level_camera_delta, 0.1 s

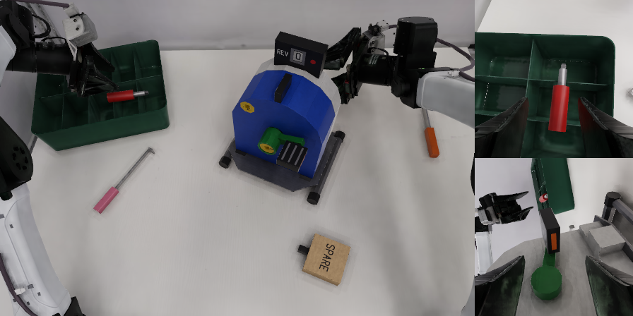R 125 552 510, -85 28 45, 24 96 -14, 64. L -302 557 535, 81 50 32, 31 10 -94, 49. Camera 703, -5 86 50, 100 5 0

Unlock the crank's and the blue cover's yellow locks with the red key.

R496490498503497501500 L500498501501500501499
